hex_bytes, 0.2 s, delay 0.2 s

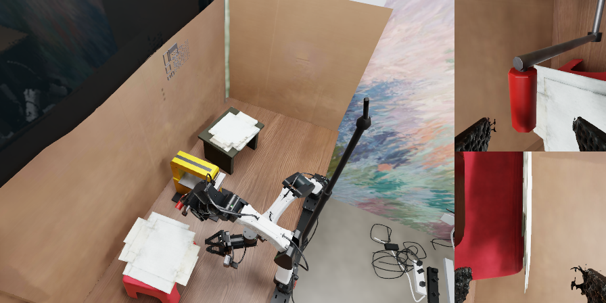R -76 1158 406, -99 2 -13, -1 -100 -1, 83. L -150 997 508, -68 65 34, 58 76 -29, 63. Camera 1367, 0 79 61, 100 0 0

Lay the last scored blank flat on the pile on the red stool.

80480A7CF7FD8107FF1368037FE7F38008008004BA
